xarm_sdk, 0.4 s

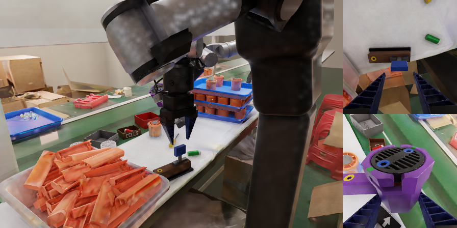R 498 -91 115, 52 52 -68, 83 -49 26, 68. L 189 214 117, 1 0 -100, -28 -96 0, 60. Camera -192 761 439, 57 -75 -34, -80 -60 -1
right.set_servo_cartesian([497.5, -91.0, 115.5, 158.8, -43.4, 74.1])
right.set_gripper_position(559)
left.set_servo_cartesian([189.5, 214.0, 116.6, -179.8, -0.5, -16.0])
left.set_gripper_position(490)

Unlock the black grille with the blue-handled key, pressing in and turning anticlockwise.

right.set_servo_cartesian([497.7, -91.3, 115.5, 158.9, -43.3, 74.0])
right.set_gripper_position(218)
left.set_servo_cartesian([188.3, 213.6, 84.8, -180.1, 0.4, -15.9])
left.set_gripper_position(495)
